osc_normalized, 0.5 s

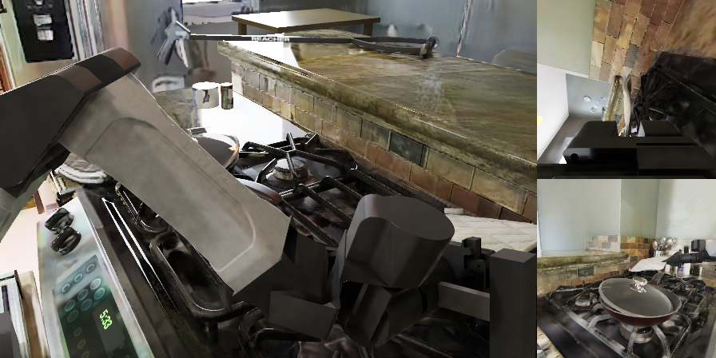R 524 -242 136, 98 16 -14, -9 -30 -95, 5. Camera 136 -523 445, 45 77 -45, 86 -50 0

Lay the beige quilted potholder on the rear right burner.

[-0.003, 0.004, -0.002, 0.000, 0.000, 0.000, 1.00]
